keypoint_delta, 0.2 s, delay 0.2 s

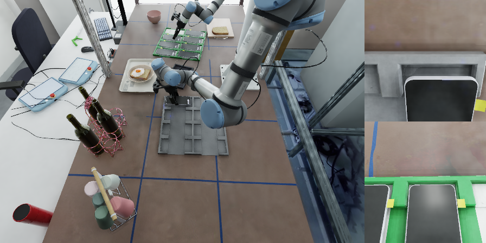R -79 965 1627, -48 88 7, 19 2 98, 88. L -42 967 860, 32 95 -1, 4 0 100, 76. Camera 995, -1 82 58, 100 1 0

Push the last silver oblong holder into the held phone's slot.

R499453434540509510491507433 L501442481472499486519498574
